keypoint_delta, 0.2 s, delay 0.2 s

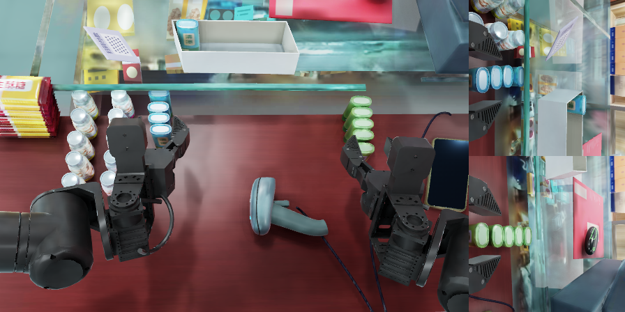R 258 753 322, 4 58 81, 100 0 -5, 55. L -117 755 357, -1 57 82, 100 -1 1, 56. Camera 868, 2 93 37, 100 -2 0

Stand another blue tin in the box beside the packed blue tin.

R500500500496500500505500499 L500515506504500500495499499
